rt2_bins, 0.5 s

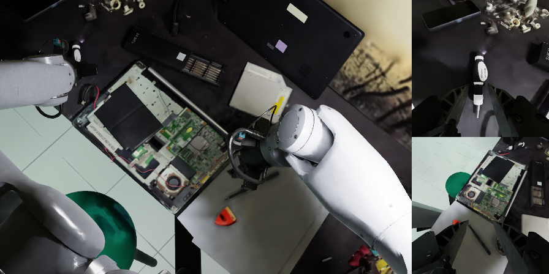R 327 149 157, -23 41 -88, 87 50 1, 45. L 272 615 13, 36 39 -85, 74 -67 0, 35. Camera 92 7 1102, 24 22 -95, 68 -74 0

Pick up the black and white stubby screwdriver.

0 128 128 128 128 128 128 116 129 128 128 128 127 128 255
